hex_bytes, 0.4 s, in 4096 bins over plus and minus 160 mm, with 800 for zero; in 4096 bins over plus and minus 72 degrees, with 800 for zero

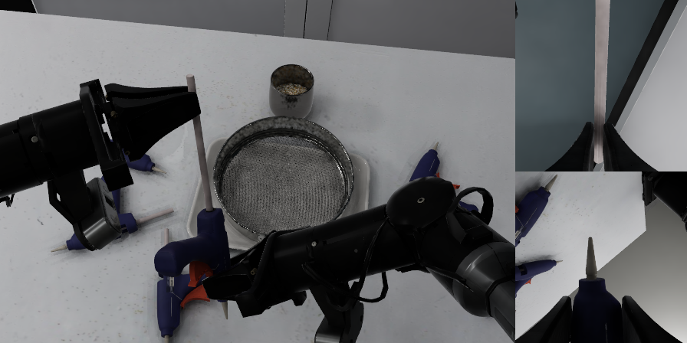R -36 538 235, -85 53 2, -38 -58 -72, 30. L -67 368 326, 93 -1 38, -35 35 87, 6. Camera 718, 0 82 57, 100 0 0

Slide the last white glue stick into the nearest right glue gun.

80480A8037FC8037FFFFF8238D682A7E8824732FFF
